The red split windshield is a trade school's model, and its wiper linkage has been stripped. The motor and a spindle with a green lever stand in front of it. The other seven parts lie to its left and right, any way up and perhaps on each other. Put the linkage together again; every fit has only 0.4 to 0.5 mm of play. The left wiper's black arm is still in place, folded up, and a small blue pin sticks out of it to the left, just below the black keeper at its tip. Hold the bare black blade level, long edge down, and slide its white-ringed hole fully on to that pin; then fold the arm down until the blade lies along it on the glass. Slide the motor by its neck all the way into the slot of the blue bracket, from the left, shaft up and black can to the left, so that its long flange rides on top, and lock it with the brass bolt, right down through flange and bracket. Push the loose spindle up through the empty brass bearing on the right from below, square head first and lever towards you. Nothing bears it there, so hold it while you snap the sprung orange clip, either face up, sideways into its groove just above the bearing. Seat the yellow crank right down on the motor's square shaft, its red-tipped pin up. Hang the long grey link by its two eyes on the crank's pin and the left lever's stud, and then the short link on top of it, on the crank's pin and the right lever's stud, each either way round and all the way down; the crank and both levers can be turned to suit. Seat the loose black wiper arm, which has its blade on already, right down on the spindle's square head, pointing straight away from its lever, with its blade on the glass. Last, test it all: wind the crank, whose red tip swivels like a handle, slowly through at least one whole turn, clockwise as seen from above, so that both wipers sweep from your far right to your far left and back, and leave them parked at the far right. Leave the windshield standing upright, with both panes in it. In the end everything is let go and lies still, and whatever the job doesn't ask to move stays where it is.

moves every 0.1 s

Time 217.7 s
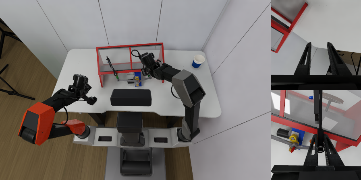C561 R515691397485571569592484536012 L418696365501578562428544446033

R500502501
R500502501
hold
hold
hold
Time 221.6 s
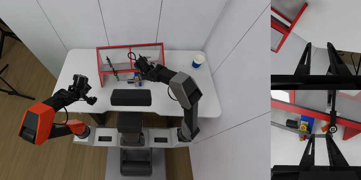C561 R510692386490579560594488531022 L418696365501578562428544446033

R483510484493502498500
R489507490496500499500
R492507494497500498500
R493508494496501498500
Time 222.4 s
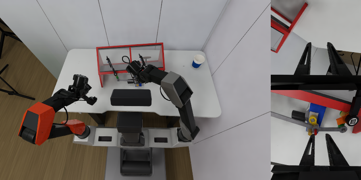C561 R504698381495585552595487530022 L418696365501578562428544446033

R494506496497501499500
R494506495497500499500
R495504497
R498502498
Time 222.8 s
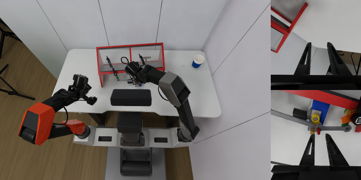C561 R502699380496587550595487530022 L418696365501578562428544446033

hold
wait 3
R499506502
R499510504
R500513505
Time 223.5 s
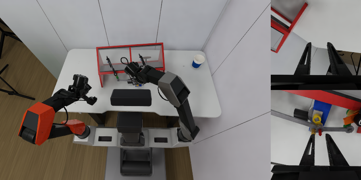C561 R502701380495587550595488530022 L418696365501578562428544446033

R501512504499501499500
R502508503
R502507504
R502507505
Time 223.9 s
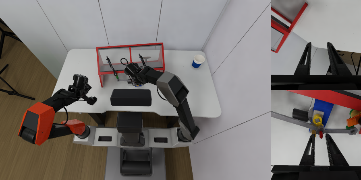C561 R501704381496587549595487530022 L418696365501578562428544446033

R501509505
R501508504
R502505503
R502502502
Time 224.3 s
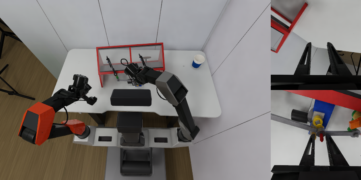C561 R501706382496587549595487530022 L418696365501578562428544446033

R502501501
R502501501
hold
R501500501500500499478
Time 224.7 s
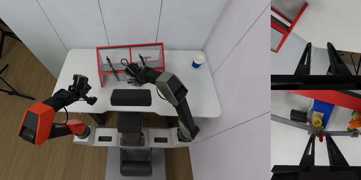C561 R502706382497587549595487529016 L418696365501578562428544446033

R501500501500500499478
R500500501500500500490
R499500500500500500494
R500500500500500500494
R500500500500500500494
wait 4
R497500499
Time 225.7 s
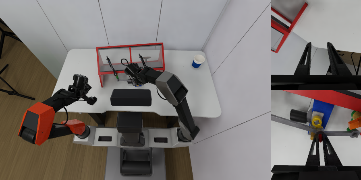C561 R502706383497587549595487530007 L418696365501578562428544446033

R495500498
R493500497
R492501497
R491501497
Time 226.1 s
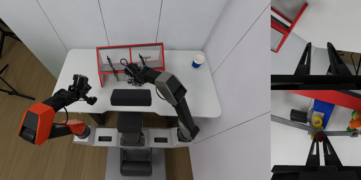C561 R501706382498587549595486529007 L418696365501578562428544446033

R489501497
R489500498
R489500499
R489499500
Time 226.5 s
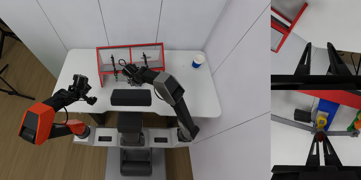C561 R499707382498588548595486529007 L418696365501578562428544446033

R489498501
R489498502
R490497503
R491497504
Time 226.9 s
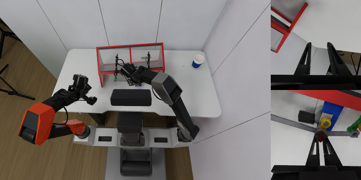C561 R496706382498588548594486530007 L418696365501578562428544446033

R491496505
R492496506
R494496507
R495496506
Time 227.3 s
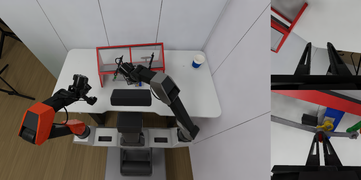C561 R494705383498588548594486530007 L418696365501578562428544446033

R495496506
R496495507
R497495508
R498495508
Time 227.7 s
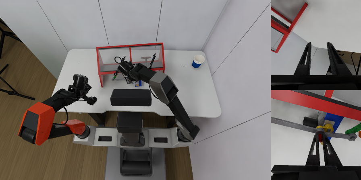C561 R493704385497588548594486530007 L418696365501578562428544446033

R498495508
R499495508
R500495508
R502496508
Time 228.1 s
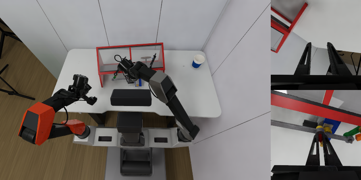C561 R493703387497588548594487530007 L418696365501578562428544446033

R502496508
R503496507
R504496507
R505496507
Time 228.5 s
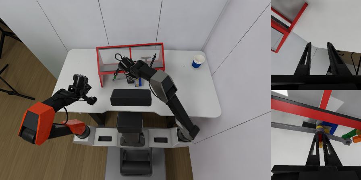C561 R493702389496588548594487531007 L418696365501578562428544446033

R506495508
R507496507
R508496507
R509497506
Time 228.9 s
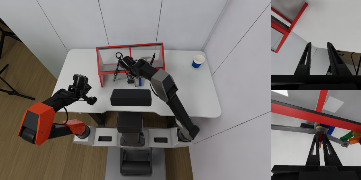C561 R495701390496588548594487531007 L418696365501578562428544446033

R510498505
R510499505
R511499504
R511499502
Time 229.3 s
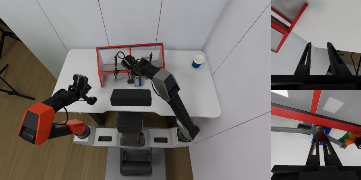C561 R497701391496587549594488531007 L418696365501578562428544446033

R511500502
R511501500
R511502500
R511502499
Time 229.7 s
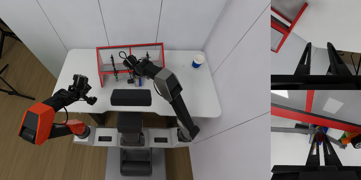C561 R499701391495587549595488530007 L418696365501578562428544446033

R510503498
R509503497
R509504496
R508504494
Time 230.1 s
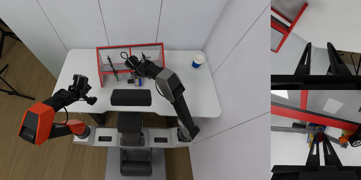C561 R501701391495586550595488530007 L418696365501578562428544446033

R507504492
R506504492
R505505492
R504505492
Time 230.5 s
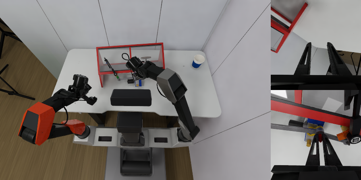C561 R503702389496587550595487529007 L418696365501578562428544446033

R504505492
R503504492
R501504491
R500504491
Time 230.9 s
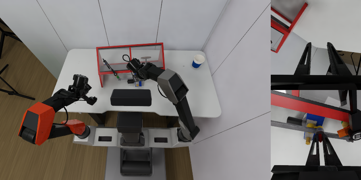C561 R504703388496587550595487529007 L418696365501578562428544446033

R498504491
R498504491
R497504492
R496505492
